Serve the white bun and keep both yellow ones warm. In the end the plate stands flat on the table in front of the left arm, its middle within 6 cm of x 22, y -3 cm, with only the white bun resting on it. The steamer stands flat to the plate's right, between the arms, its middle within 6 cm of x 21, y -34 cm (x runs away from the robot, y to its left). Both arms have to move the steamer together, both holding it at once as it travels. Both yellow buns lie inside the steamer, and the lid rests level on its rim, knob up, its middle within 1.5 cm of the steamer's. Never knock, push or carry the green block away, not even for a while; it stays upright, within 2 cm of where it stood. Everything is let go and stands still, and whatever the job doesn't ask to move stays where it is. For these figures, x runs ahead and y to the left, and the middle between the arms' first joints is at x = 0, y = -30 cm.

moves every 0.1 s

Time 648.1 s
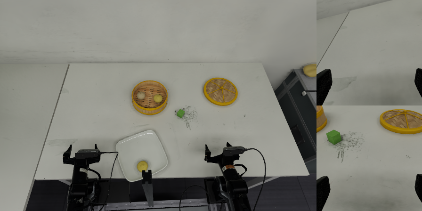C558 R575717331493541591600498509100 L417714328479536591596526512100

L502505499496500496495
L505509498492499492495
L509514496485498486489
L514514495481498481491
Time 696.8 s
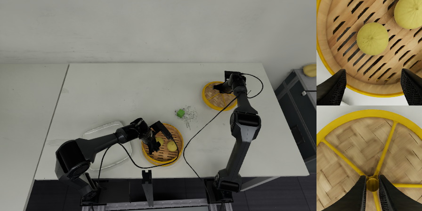C558 R598724413501591541600500496014 L495721334519597515560500420064

R457481439503480500490 L459482463519503475500
R457481438504480500490 L461482464520503473500
R457482438504480500490 L467482470518502475500
R457482437504480500490 L473483474515502478500
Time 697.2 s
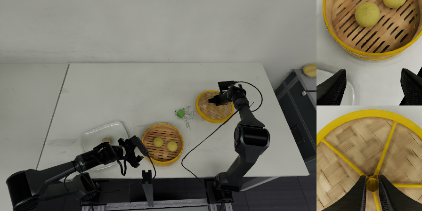C558 R585719391491591541598501518014 L480716321544584532557501418064

R454484439504481500490 L481486482511501483500
R450486441503481500490 L487489487508501487500
R444488446503481500490 L495492494505500492500
R440490449502480500490 L501494499503500495500
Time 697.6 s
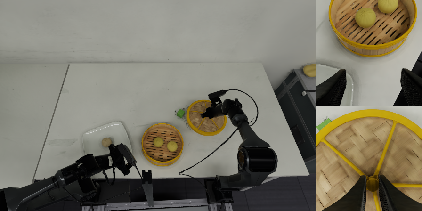C558 R568715371482590540592501539014 L474713316554575538557501418064

R435493455501481500490 L504495501502500497500
R433495459500481500490 L504496502
R432497462500482499490 L504497502
R432497464501482499490 L504497502
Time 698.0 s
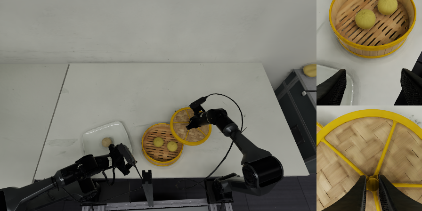C558 R545714358473590534580501560014 L475713316555574538556501417064

R433498466501483500490 L503497502
R433497468502484501490 L502498501
R441497474502486501490
R446497479502487501490
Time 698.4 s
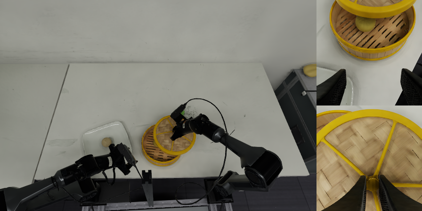C558 R524714347467590528568501574014 L475712316556573539557501418064

R459499485502491501490
R469502488503494501490
R478505490502496501490
R484507491
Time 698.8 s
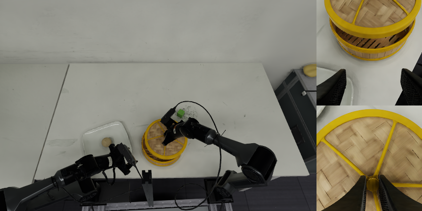C558 R514716343465589527562501578014 L475712316556573539557501418064

R491505494
R496504497
R498502499
R499502499
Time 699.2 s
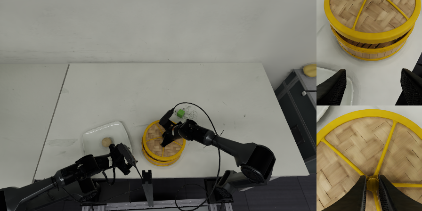C558 R512716342464589527562501579014 L475712316556573539557501418064

R499501499
hold
hold
hold
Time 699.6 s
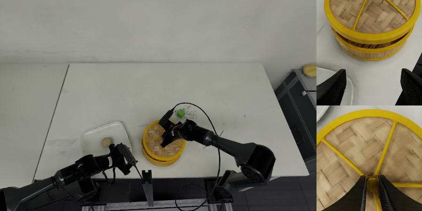C558 R512717341464589528562500579014 L475712316556573539557501418064

hold
hold
R496502498
R493504495
